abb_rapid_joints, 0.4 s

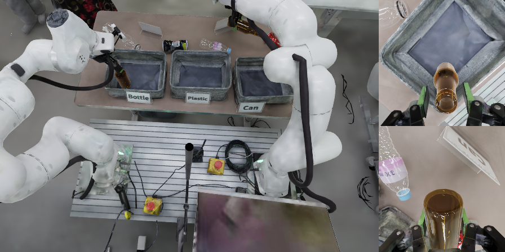R joints 19 38 3 -69 -9 97 -40, 665 -198 115, -8 -19 -98, 91 -42 0, 54. L joints -19 -47 14 -161 2 128 32, 351 348 166, 20 -17 -96, -64 -77 1, 56. Camera -202 4 1004, 33 1 -94, 6 -100 1
T_ROB_R: MoveAbsJ [18.9,37.8,2.6,-68.6,-9.3,97.4,-39.7], vmax, fine, tool0;
T_ROB_R: g_MoveTo 54.1;
T_ROB_L: MoveAbsJ [-19.2,-47.0,13.9,-161.0,2.1,127.6,32.0], vmax, fine, tool0;
T_ROB_L: g_MoveTo 55.8;

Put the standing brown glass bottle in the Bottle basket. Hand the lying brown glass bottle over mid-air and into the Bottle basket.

T_ROB_R: MoveAbsJ [18.5,36.4,3.4,-69.3,-4.0,96.7,-35.3], vmax, fine, tool0;
T_ROB_R: g_MoveTo 13.8;
T_ROB_L: MoveAbsJ [-20.3,-42.7,12.8,-158.3,-1.2,130.4,27.7], vmax, fine, tool0;
T_ROB_L: g_MoveTo 80.0;
